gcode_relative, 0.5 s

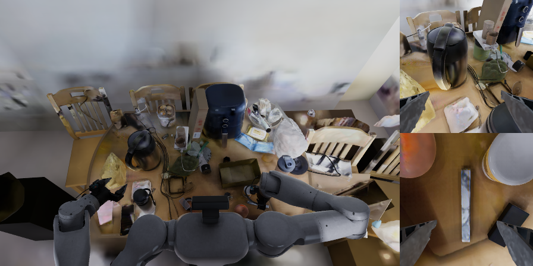R 237 -274 61, 0 0 -100, 97 -26 0, 69. L 249 403 305, 75 -32 -57, -37 -93 3, 83. Camera -148 17 1300, 55 2 -83, -1 -100 -2

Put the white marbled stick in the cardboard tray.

T1 G91 G1 X-1.0 Y2.3 Z-17.8 A-0.3 B-0.1 C0.3 S35.5
